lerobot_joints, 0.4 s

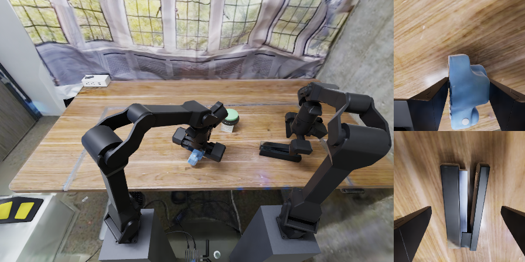R joints -17 95 69 -63 0 86, 279 -333 68, 0 1 -100, -98 22 0, 86. L joints -46 100 69 -51 -11 -19, 258 28 56, 23 3 -97, -42 -90 -13, 42. Camera -173 39 629, 69 -1 -72, -2 -100 0
{"right_j1.pos": -17.2, "right_j2.pos": 95.3, "right_j3.pos": 68.5, "right_j4.pos": -63.1, "right_j5.pos": -0.5, "right_j6.pos": 85.8, "right_grip.pos": 100, "left_j1.pos": -46.3, "left_j2.pos": 99.8, "left_j3.pos": 69.4, "left_j4.pos": -51.4, "left_j5.pos": -10.6, "left_j6.pos": -19.3, "left_grip.pos": 49}

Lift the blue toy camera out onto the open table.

{"right_j1.pos": -17.0, "right_j2.pos": 96.5, "right_j3.pos": 65.3, "right_j4.pos": -58.6, "right_j5.pos": -0.6, "right_j6.pos": 85.9, "right_grip.pos": 100, "left_j1.pos": -46.2, "left_j2.pos": 101.1, "left_j3.pos": 66.4, "left_j4.pos": -47.0, "left_j5.pos": -10.5, "left_j6.pos": -19.3, "left_grip.pos": 43}
